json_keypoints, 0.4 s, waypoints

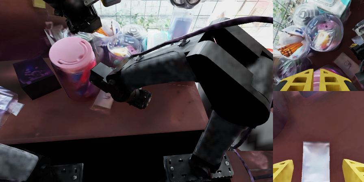R 260 -60 27, 47 -33 -82, -56 -83 1, 58. L 322 57 285, 44 -40 -80, -88 -37 -30, 4. Camera -74 2 555, 55 -10 -83, -9 -99 6
{"right": {"points": [204.4, -20.9, 125.9, 282.3, -28.0, 26.9, 238.3, -92.4, 27.6]}, "left": {"points": [269.1, 105.3, 380.8, 312.0, 52.4, 281.3, 332.7, 61.2, 288.3]}}

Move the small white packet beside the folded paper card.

{"right": {"points": [176.3, -34.2, 207.6, 254.9, -41.0, 108.9, 209.8, -106.2, 109.2]}, "left": {"points": [269.2, 105.2, 380.7, 312.1, 52.3, 281.2, 332.8, 61.0, 288.3]}}
